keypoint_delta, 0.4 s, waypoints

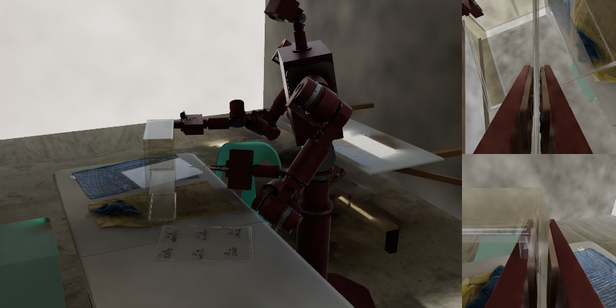R -253 647 2106, -100 1 -8, -8 0 100, 3. L -58 739 1877, -89 11 44, -6 94 -35, 2. Base. Head 22 60. Camera 951, 0 34 94, 100 0 0

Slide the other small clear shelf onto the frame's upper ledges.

R500500500500500505500500496 L444431598483495445479503442 B500500500 E500500
